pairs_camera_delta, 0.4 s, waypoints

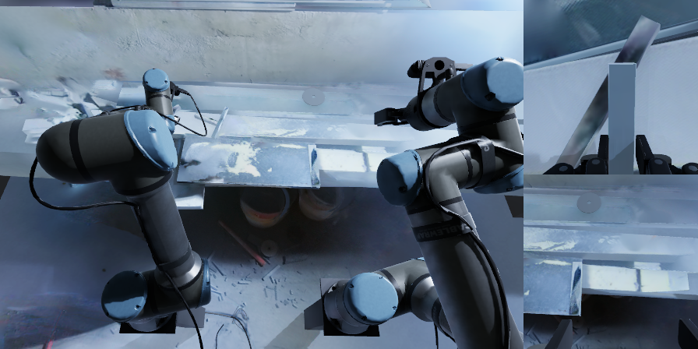R 327 -126 745, -1 -1 100, 100 0 1, 87. L -384 -197 1208, -21 26 94, 94 31 13, 26. Camera 1033, 0 -47 -88

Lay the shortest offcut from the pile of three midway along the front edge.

L: position x=-1 y=-1 z=-1 rotation rx=+0.2 ry=+0.1 rz=+0.0 grip=-26
